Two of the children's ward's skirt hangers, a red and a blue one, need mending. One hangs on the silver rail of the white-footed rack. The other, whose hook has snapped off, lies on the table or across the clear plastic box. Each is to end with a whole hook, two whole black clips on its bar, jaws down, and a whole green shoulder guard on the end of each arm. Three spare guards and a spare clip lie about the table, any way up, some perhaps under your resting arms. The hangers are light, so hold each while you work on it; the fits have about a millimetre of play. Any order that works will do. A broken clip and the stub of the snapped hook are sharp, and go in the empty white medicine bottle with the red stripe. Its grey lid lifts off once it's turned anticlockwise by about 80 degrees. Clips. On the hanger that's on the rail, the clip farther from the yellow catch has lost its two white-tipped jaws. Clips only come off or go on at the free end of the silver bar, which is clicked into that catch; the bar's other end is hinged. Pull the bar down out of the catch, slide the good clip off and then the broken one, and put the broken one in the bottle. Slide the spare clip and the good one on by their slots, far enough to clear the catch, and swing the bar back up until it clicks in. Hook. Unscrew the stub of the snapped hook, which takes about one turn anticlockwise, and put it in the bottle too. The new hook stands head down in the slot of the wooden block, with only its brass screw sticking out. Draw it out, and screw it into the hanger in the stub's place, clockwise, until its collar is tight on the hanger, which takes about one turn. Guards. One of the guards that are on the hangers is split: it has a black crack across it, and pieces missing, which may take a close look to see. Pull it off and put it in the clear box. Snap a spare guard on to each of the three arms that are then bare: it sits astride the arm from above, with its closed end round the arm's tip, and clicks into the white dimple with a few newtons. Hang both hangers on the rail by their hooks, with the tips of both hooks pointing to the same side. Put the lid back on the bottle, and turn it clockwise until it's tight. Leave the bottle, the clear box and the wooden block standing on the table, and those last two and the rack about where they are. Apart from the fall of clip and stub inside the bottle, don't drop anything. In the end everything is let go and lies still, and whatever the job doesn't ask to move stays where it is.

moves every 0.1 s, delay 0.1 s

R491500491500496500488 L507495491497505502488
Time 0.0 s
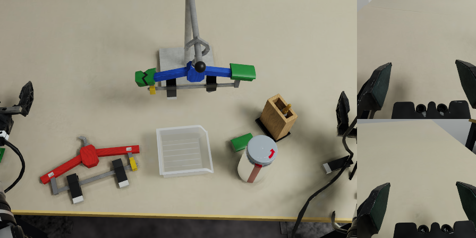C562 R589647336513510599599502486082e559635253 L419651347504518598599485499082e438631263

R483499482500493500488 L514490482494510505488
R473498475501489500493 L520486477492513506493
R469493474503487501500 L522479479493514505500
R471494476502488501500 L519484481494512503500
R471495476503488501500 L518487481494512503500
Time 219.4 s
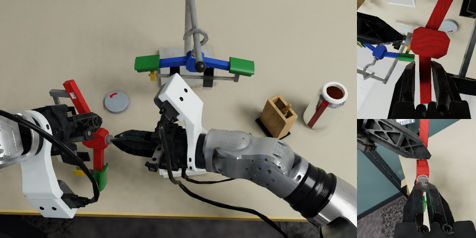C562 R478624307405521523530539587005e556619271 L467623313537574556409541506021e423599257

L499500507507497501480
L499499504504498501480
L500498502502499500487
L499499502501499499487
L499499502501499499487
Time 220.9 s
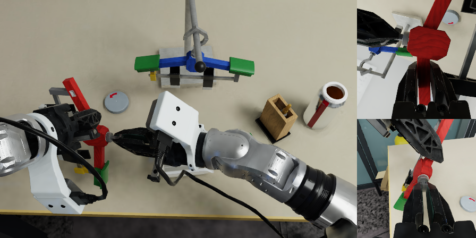C562 R477623307405520524520479596005e557618271 L467623315535572560409540505014e422600256

R500501499567487484496 L498500500
R500501499567487484496 L498500500
R500501500567487484496 L498501501
R500501500567487484496
R501502500567487485496
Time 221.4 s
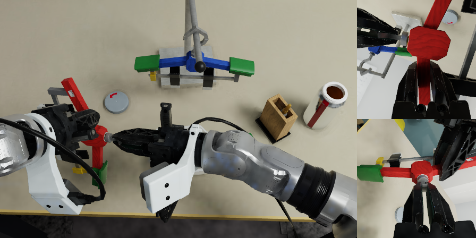C562 R477622305405519524490406534005e558615272 L466623315535572560409540505014e422600256

R501501499567487485496e501496501 L499501500
R501501499566487485496
R501500500566487485496 L499500500
R500500499566486485496 L498500500
R500500499566486485496
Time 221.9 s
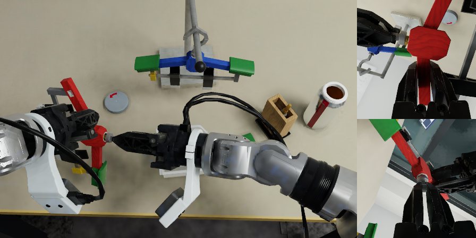C562 R477624304404518523472427438005e558612273 L465623315535572560409540505014e422600256

R500500499567486484496
R501500499544491490540
R501500499521495496540
R501501500505499499530
R502501501501500500510
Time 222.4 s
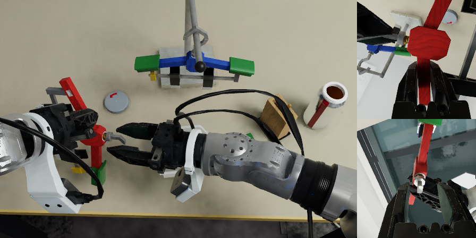C562 R476624303404518521475476406043e558611273 L465623315535572560409541505014e422600256

R502501501
R502501501
R502501501
R502501501479504505500
R502502501457508510500
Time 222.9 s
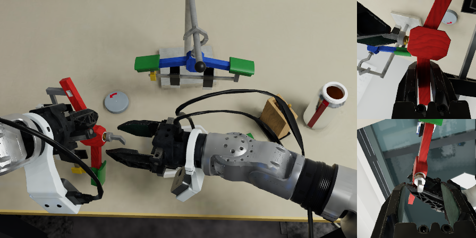C562 R477624303404518521475473407043e558611273 L465623315535572560409540505014e422600256

R501501501440512514500
R499499499436512515500
R499498498436511516500
R499497498436511517500e497516496
R499497499436512517500e496518495
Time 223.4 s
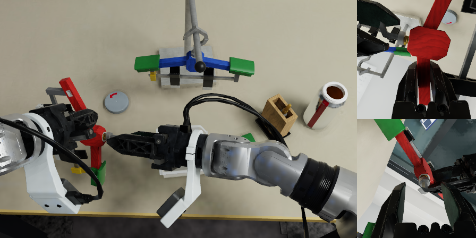C562 R477624304405519524475408470043e558614272 L465623315535572560409540505014e422600256

R498495498436511517500
R499494500436512517500
R499495498436511517500
R498496497436511517500
R498496496436511517500
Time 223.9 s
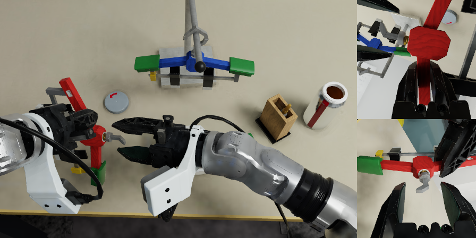C562 R477623307405519526500420560043e556620270 L465623315535572560409540505014e422600256

R498498495436510517500
R499498495436510517500
R498499495436510517500
R498498495436510516500e486514499
R498498495458506511460e489511499
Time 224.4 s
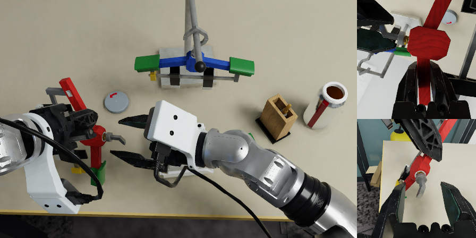C562 R477624308405520525526504596043e554624270 L465623315535572560409540505014e422600256

R501499497479502505460
R501499498495500502470
R500499498498499501491
hold
hold
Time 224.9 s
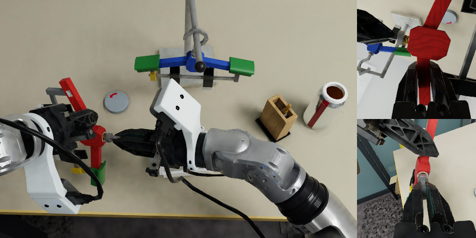C562 R478624307405521524528522593005e552626269 L465623315535572560409540505014e422600256

hold
R499499499521496496496 L499500500
R499500499543491490496
R498499499560488486496 L499500501
R498500499564488484496 L498500501
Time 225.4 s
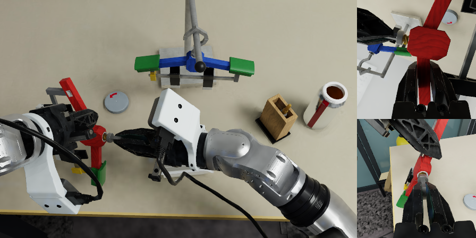C562 R478623307405520524521485597005e554625269 L465623315535572560409540505014e422600256

R498499498565487485496 L498500501
R498499498565487484496
R499500498565487484496 L499500500
R499500498565487485496
R499500498565487485496 L499500501
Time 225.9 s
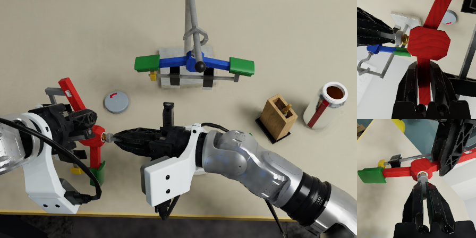C562 R477622306405518524494410544005e556621270 L465623315535572560409540505014e422600256

R499501499564487485496 L498500501
R499501499564487484496
R499501499564487484496
R499501498561488485496e500497501 L497501501
R499501498559488486496e501499500 L496501501
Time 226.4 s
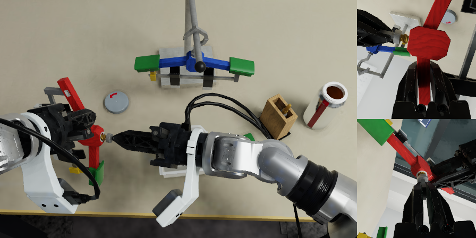C562 R477623304404517523474416452005e557617272 L464624315535572560408540506014e422600255

R500500499558489486496 L495500502
R500500500557489486496 L494499502
R500500500557489486496 L493500502
R500500500558489486496 L491500503
R503499501539493489508 L493500503
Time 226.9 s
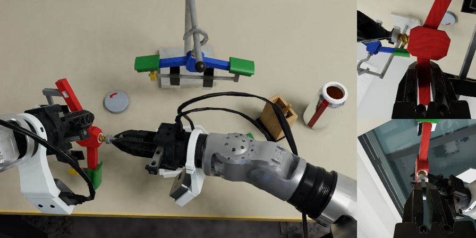C562 R477625304404518521477491403005e558614272 L463624315537572559409542506014e422599255

R504498500519496493500 L494500502
R507498500505499496500 L496500501
R507497498502499498500e506484500
R508497498e507482499
R508498497
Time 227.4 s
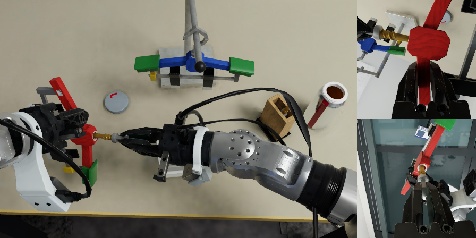C562 R480624304405521521479503402005e560610272 L461624316534572560408540505014e421599254

R506499498
R506497498501499501490
R506497498
R508497498e505488497
R505497499e503487499
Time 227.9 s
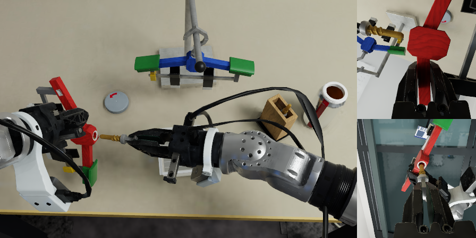C562 R483624303404521521480503402005e562607271 L461624316535572560408540505014e421599254

R502499499
hold
hold
R500498501
R500497501
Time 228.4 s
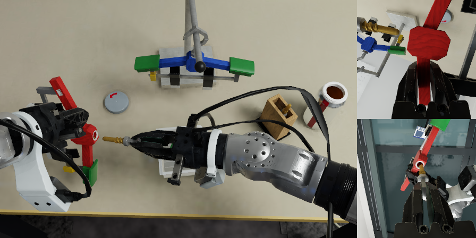C562 R484624303404521520480502402005e563605270 L462624316535572560408540505014e421599254

R500498501
R500498502
R500499501
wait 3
R513499502499502497496
R525498503499504493496
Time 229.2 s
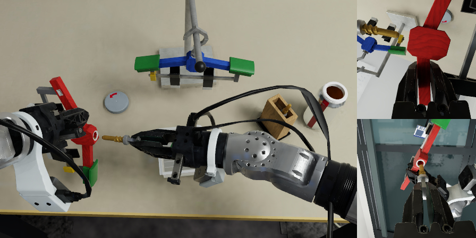C562 R485623303404521521479503402005e564603269 L462624316535572560409540505014e421599254

R535499506497507487496
R535501507496508484496
R536503511495509482496
R537505511495510481496
R539507512494510480496
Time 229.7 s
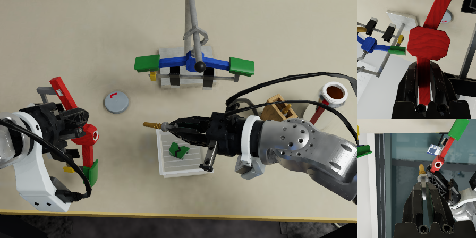C562 R500621308415542532468507406005e569594264 L462624316535572560409540505014e421599254

R540508512494511480496
R542508514494512480496
R543508515495513480496
R544508515495513480496
R546508516495513479496
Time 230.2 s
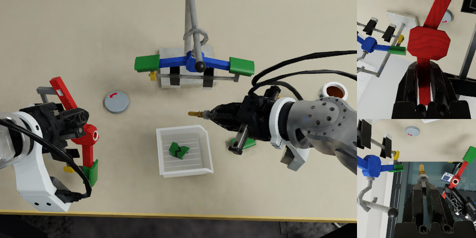C562 R516621313436565541457513411005e569587261 L462624316535572560409540505014e421599254

R548507516495513479496
R548507516495513479496
R547507516496513479496e490484504
R547507516496513478496e488483505
R549509515495513478496
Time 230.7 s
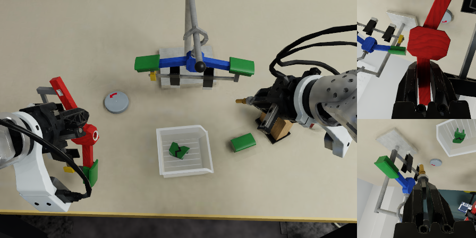C562 R532620320464581546448524418005e566581262 L462624316535572560409540505014e421599254

R551512514494514478496
R552508515496514478496
R553507515496515478496
R553506515496514478496
R552504514496514479496
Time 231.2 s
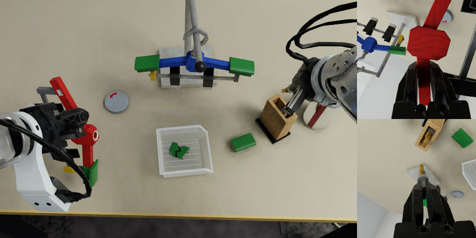C562 R548622326496590544443534425005e559575266 L462624316535572560409540505014e421599254

R540501509498510484496
R537500508499510486496
R533499507499508487496
R533498508499508486496
R531499506499507488496
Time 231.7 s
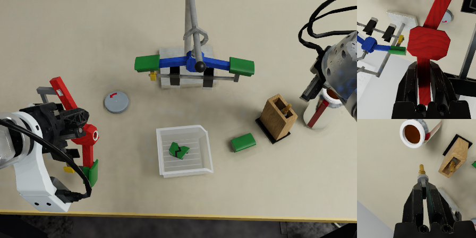C562 R558623330516590540443542429005e552575270 L462624316535572560409540505014e421599254

R528502504499507489496
R523504503499505491496
R520504502500505492496
R518503502500504492496e493503505
R519503502500504492496e493503505
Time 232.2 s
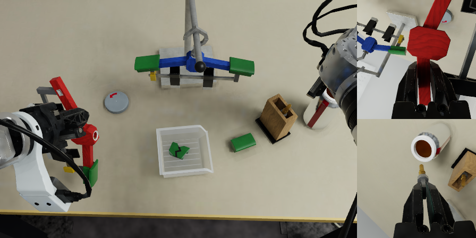C562 R563625331525589538443546432005e549577273 L462624316535572560409540505014e421599254

R519503502500504493496
R517500502501504494496
R515499500501504495496
R513498500501503496496
R512497500500503496496
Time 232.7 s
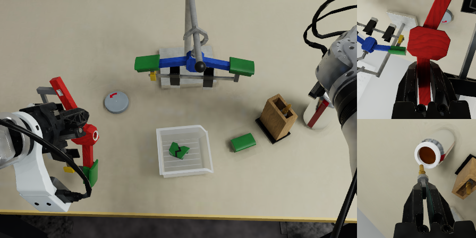C562 R565627332528588538443547432005e548578274 L462624316535572560409540505014e421599254

R512497499500503496496
R512497499500503495496
R512498499500502496496
R510498499500502496496
R507498500
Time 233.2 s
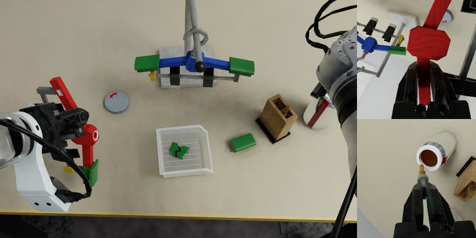C562 R566627332530588537443548433005e547578275 L462624316535572560409540505014e421599254

R504498500
R502499500
hold
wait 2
R500507499
R500513499
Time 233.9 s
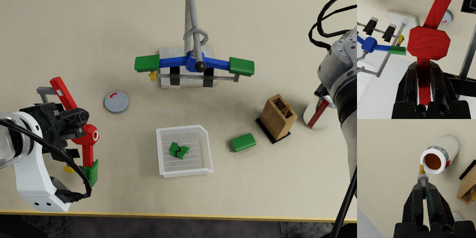C562 R568626332532587537444549433005e547578275 L462624316535572560409540505014e421599254

R499511499
R498511500
R498511500
R498511500
R497509500
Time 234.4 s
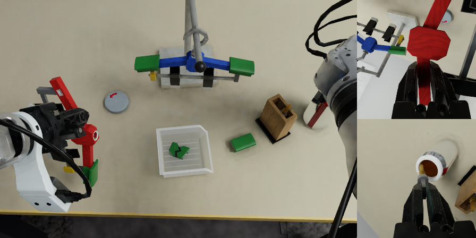C562 R568631332533587537445549433005e548580275 L462624316535572560409540505014e421599254

R498509500
R498509500
R498509501
R497508501
R497505501501500502516
